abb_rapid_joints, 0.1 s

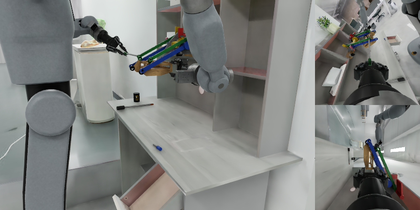R joints 26 57 -114 80 -30 31 63, 470 11 278, 0 100 -1, 2 1 100, 41. L joints 114 -34 -82 -108 -19 -31 66, 378 347 316, 50 -71 -48, -70 -1 -72, 15. Camera 25 -881 410, 38 88 -28, 92 -40 0
T_ROB_R: MoveAbsJ [25.7,56.8,-114.0,79.8,-29.7,30.6,62.9], vmax, fine, tool0;
T_ROB_R: g_MoveTo 41.2;
T_ROB_L: MoveAbsJ [113.9,-34.0,-82.3,-108.1,-19.4,-30.6,66.3], vmax, fine, tool0;
T_ROB_L: g_MoveTo 15.0;

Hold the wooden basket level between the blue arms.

T_ROB_R: MoveAbsJ [26.7,56.3,-114.1,80.8,-29.4,30.9,62.2], vmax, fine, tool0;
T_ROB_R: g_MoveTo 0.0;
T_ROB_L: g_MoveTo 0.0;
